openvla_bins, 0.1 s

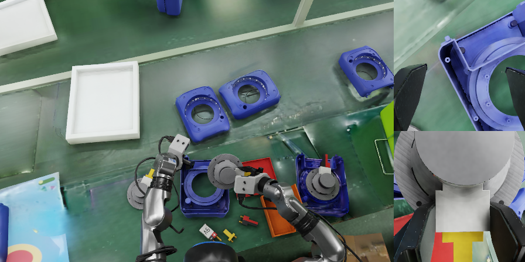R 139 141 1008, -56 -17 81, 10 -99 -14, 38. L -45 102 1102, 33 3 94, 87 38 -32, 66. Camera 1167, 0 -42 -91

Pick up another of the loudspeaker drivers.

128 128 128 128 128 128 0 130 127 123 135 135 140 207
